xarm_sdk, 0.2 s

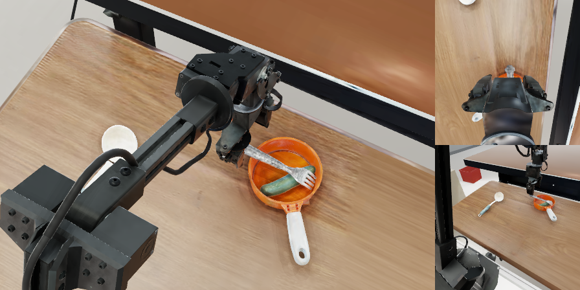R 386 -42 76, 5 -1 -100, 99 -12 5, 52. Camera 10 -175 804, 43 19 -88, 41 -91 0
arm.set_servo_cartesian([386.4, -41.6, 75.6, 176.9, 0.0, 83.0])
arm.set_gripper_position(850)

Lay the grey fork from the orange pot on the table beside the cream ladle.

arm.set_servo_cartesian([387.0, -36.5, 65.6, 178.7, 0.0, 85.9])
